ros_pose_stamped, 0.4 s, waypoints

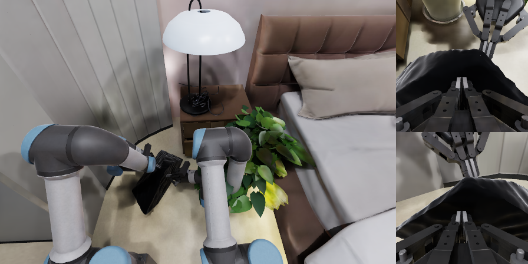R 474 118 175, 29 85 -44, 92 -37 -11, 1. L 523 191 208, -2 -59 -81, -100 4 -1, 1. Camera -105 -23 1187, 68 -3 -73, -4 -100 0
right_pose: {position: {x: 0.4735, y: 0.1184, z: 0.1747}, orientation: {x: -0.719, y: -0.452, z: -0.409, w: 0.333}}
right_gripper: {position: 0.0012}
left_pose: {position: {x: 0.5233, y: 0.1909, z: 0.2079}, orientation: {x: 0.658, y: -0.686, z: 0.219, w: 0.221}}
left_gripper: {position: 0.0013}

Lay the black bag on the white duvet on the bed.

right_pose: {position: {x: 0.4659, y: 0.1110, z: 0.1672}, orientation: {x: -0.715, y: -0.455, z: -0.406, w: 0.342}}
right_gripper: {position: 0.0004}
left_pose: {position: {x: 0.5149, y: 0.1850, z: 0.2076}, orientation: {x: 0.659, y: -0.685, z: 0.217, w: 0.222}}
left_gripper: {position: 0.0002}
